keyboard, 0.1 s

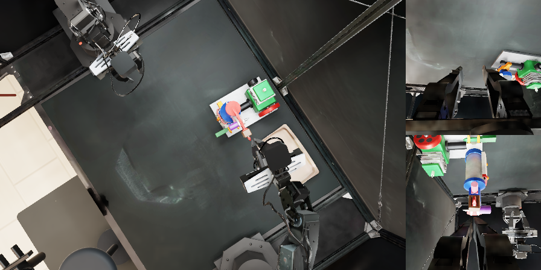R 127 746 7, -34 64 69, -90 0 -44, 0. L -196 859 203, 40 81 -43, 73 1 69, 27. Camera 1059, 0 100 4, 100 0 0

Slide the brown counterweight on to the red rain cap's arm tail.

R> a1 f6 w2
